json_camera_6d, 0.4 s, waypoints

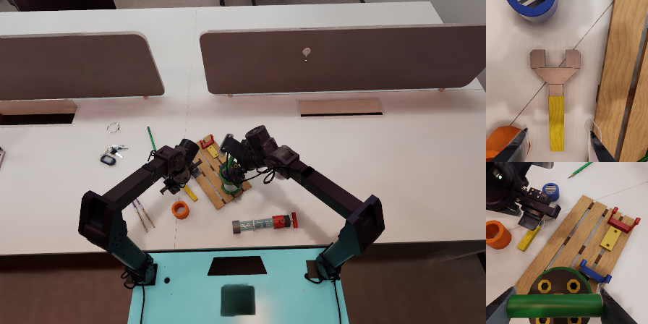R -45 6 887, -68 11 73, 36 -82 45, 66. L -213 75 985, -9 33 94, 75 -60 28, 49. Camera 968, -1 -48 -88
{"right": {"position": [-0.045, 0.006, 0.887], "rotation": [-0.646, -0.563, -0.516, 0.356, -0.820, 0.449], "gripper": 0.066}, "left": {"position": [-0.213, 0.075, 0.985], "rotation": [-0.661, -0.725, 0.194, 0.745, -0.604, 0.282], "gripper": 0.049}}

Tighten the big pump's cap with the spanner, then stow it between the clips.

{"right": {"position": [-0.045, 0.005, 0.889], "rotation": [-0.651, -0.564, -0.507, 0.359, -0.818, 0.449], "gripper": 0.025}, "left": {"position": [-0.216, 0.086, 0.996], "rotation": [-0.656, -0.726, 0.207, 0.748, -0.589, 0.307], "gripper": 0.050}}
